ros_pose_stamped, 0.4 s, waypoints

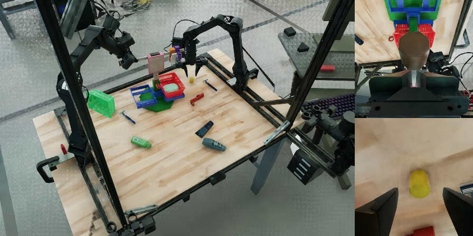R 212 -261 48, -24 10 -96, -35 -94 -1, 47. L 197 76 290, -11 -68 -72, 98 -18 2, 6. Camera -791 462 1036, 57 -36 -74, -53 -85 0
right_pose: {position: {x: 0.2121, y: -0.2613, z: 0.0478}, orientation: {x: -0.975, y: 0.177, z: 0.131, w: 0.028}}
right_gripper: {position: 0.0475}
left_pose: {position: {x: 0.1974, y: 0.0756, z: 0.2900}, orientation: {x: 0.716, y: 0.592, z: -0.280, w: 0.244}}
left_gripper: {position: 0.0059}

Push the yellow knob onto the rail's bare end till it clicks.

right_pose: {position: {x: 0.2020, y: -0.2597, z: 0.0143}, orientation: {x: -0.975, y: 0.178, z: 0.131, w: 0.027}}
right_gripper: {position: 0.0431}
left_pose: {position: {x: 0.1975, y: 0.0756, z: 0.2900}, orientation: {x: 0.716, y: 0.591, z: -0.281, w: 0.244}}
left_gripper: {position: 0.0000}
